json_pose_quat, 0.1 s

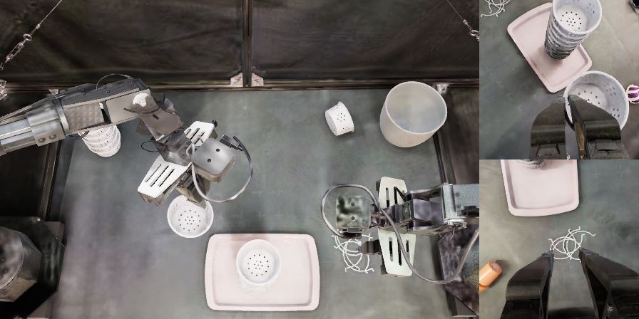R 25 -190 157, 3 32 -95, 100 -8 1, 26. L 73 78 218, -41 -34 -85, -83 53 18, 3. Camera -172 11 955, 40 1 -92, 0 -100 -1
{"right": {"position": [0.025, -0.190, 0.157], "rotation": [0.109, -0.724, -0.670, -0.124], "gripper": 0.026}, "left": {"position": [0.073, 0.078, 0.218], "rotation": [0.273, 0.481, -0.832, 0.047], "gripper": 0.003}}

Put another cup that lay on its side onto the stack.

{"right": {"gripper": 0.028}, "left": {"position": [0.046, 0.067, 0.235], "rotation": [0.349, 0.506, -0.788, 0.052], "gripper": 0.000}}
